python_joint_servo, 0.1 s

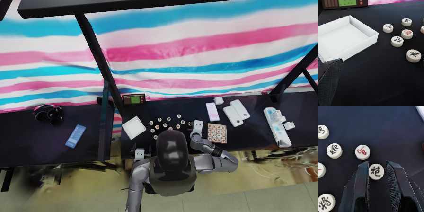R joints -8 -56 26 -47 87 19 -77, 250 -178 86, 75 -18 -64, -25 -97 -1, 16. L joints 53 19 -8 -41 -6 -7 -2, 164 147 79, 95 -13 -29, -15 -99 -3, 82. Camera -112 50 1071, 47 -1 -88, -6 -100 -2
right.servo_j([-0.138, -0.973, 0.452, -0.827, 1.511, 0.324, -1.351])
right.gripper.move(0.016)
left.servo_j([0.923, 0.327, -0.142, -0.718, -0.113, -0.118, -0.038])
left.gripper.move(0.082)

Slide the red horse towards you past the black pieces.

right.servo_j([-0.184, -0.973, 0.452, -0.792, 1.563, 0.339, -1.357])
right.gripper.move(0.015)
